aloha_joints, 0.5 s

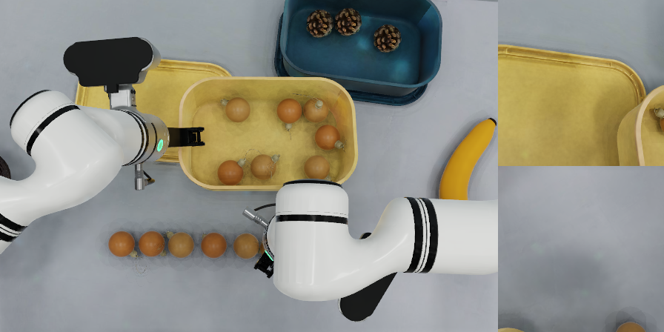R joints 65 107 38 94 51 -89 31, 255 -55 84, 10 -1 -100, -83 56 -9, 45. L joints -41 -111 109 81 145 75 -224, 402 72 89, 30 -25 -92, -3 -97 25, 4. Camera 154 15 857, 26 -4 -96, -1 -100 4
[-0.712, -1.942, 1.909, 1.409, 2.532, 1.310, -3.905, 0.07, 1.136, 1.872, 0.667, 1.639, 0.896, -1.559, 0.542, 0.72]

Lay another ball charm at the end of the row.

[-0.712, -1.942, 1.909, 1.409, 2.532, 1.310, -3.905, 0.00, 1.328, 1.785, 0.971, 1.221, 1.070, -1.704, 0.426, 0.71]
